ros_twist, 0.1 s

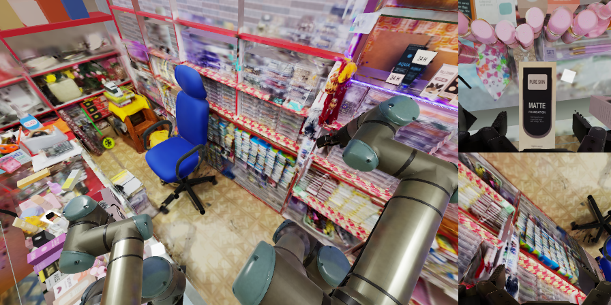R 372 -367 413, 49 -1 -87, 1 100 -1, 87. L 139 483 115, 0 0 -100, 79 62 -1, 79. Camera -128 65 925, 68 -4 -73, -5 -100 1

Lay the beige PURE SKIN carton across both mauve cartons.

right_twist: {linear: {x: 0.000, y: 0.000, z: 0.000}, angular: {x: 0.00, y: 0.00, z: 0.00}}
right_gripper: {position: 0.087}
left_twist: {linear: {x: -0.002, y: -0.002, z: -0.011}, angular: {x: 0.00, y: 0.00, z: 0.00}}
left_gripper: {position: 0.079}
